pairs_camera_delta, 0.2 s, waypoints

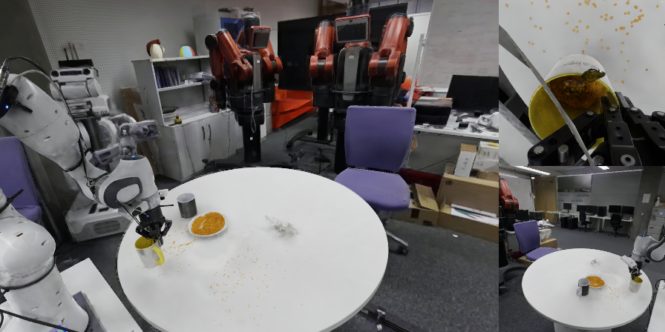R -329 280 940, 9 91 42, 98 -16 14, 5. Camera 748, -7 -91 -41

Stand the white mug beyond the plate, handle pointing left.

position x=+23 y=-11 z=+30 rotation rx=-1.5 ry=-13.5 rz=-5.1 grip=-5
